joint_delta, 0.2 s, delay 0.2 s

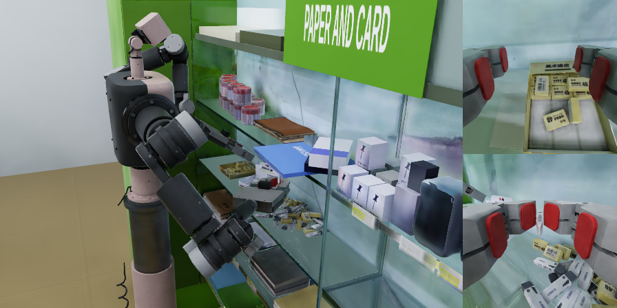R joints 123 -56 1 83 -98 -36 -38, 489 -66 109, 76 65 -7, 65 -76 5, 12. L joints 159 -106 56 109 -44 -69 32, 529 346 79, 82 8 -57, 1 -99 -11, 106. Camera -225 -1331 744, 35 87 -34, 93 -38 0

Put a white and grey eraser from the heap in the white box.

R527503485507502524487499 L502499500500500502502499
